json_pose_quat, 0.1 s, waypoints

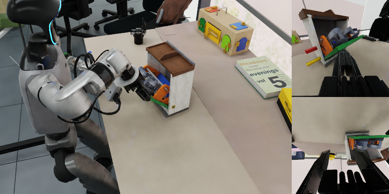R 287 -130 215, 48 12 -87, -23 97 1, 58. L 256 69 126, 87 -49 1, -49 -87 -1, 0. Camera 159 -756 767, 16 73 -67, 98 -21 0
{"right": {"position": [0.287, -0.130, 0.215], "rotation": [0.253, -0.110, 0.961, 0.033], "gripper": 0.058}, "left": {"position": [0.256, 0.069, 0.126], "rotation": [0.177, 0.680, -0.179, 0.689], "gripper": 0.000}}

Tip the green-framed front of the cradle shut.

{"right": {"position": [0.286, -0.130, 0.215], "rotation": [0.251, -0.110, 0.961, 0.033]}, "left": {"position": [0.272, 0.074, 0.148], "rotation": [0.177, 0.685, -0.171, 0.686]}}
